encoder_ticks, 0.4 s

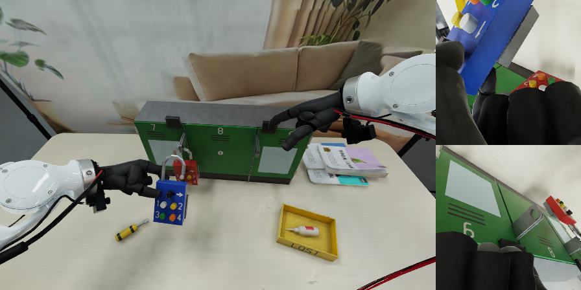R joints -8 -27 8 -95 9 0 40, 495 -185 288, -33 58 -74, -93 -6 37, 93, tips -49 -92 204, -44 -210 196, -20 -127 109, -5 -129 101, 11 -124 92. L joints 75 -34 -63 -105 -13 8 -33, 412 127 217, -28 -93 -25, 78 -6 -62, 21, tips -21 121 189, -25 152 183, -34 122 110, -15 126 105, -3 128 97. Camera 161 -12 613, 71 1 -70, 0 -100 -1
1954,1737,2140,967,2152,2050,2504,93,-49,-92,204,-44,-210,196,-20,-127,109,-5,-129,101,11,-124,92,2899,1656,1334,848,1904,2137,1671,21,-21,121,189,-25,152,183,-34,122,110,-15,126,105,-3,128,97

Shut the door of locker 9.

1955,1765,2144,922,2153,2069,2502,95,-49,-92,204,-44,-210,196,-20,-127,109,-5,-129,101,11,-124,92,2899,1656,1334,848,1904,2137,1671,0,-21,121,189,-25,152,183,-34,122,110,-15,126,104,-3,128,97
